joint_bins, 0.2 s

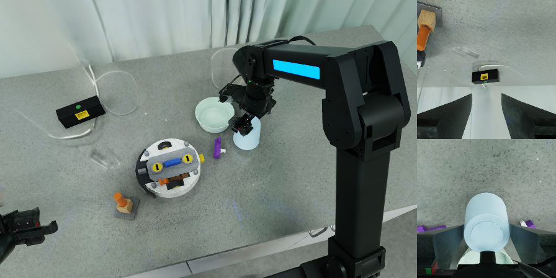R joints 5 123 89 -55 0 -28, 400 -213 97, 0 0 -100, -57 82 0, 63. L joints 25 46 28 -29 22 21, 249 302 213, 71 -6 -71, 9 100 0, 36. Camera 28 15 713, 50 -15 -85, -26 -96 1

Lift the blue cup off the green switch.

128 122 138 112 128 128 69 128 128 128 128 128 128 112
